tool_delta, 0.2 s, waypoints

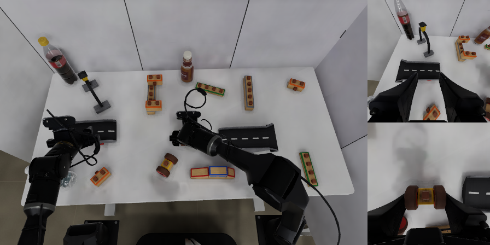R 26 810 316, 4 95 30, 100 -4 0, 76. L -325 669 290, -8 69 72, 99 0 11, 47. Camera 852, 0 90 43, 100 0 0

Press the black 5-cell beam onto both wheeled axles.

R510508487503524496490 L500500500500500500501
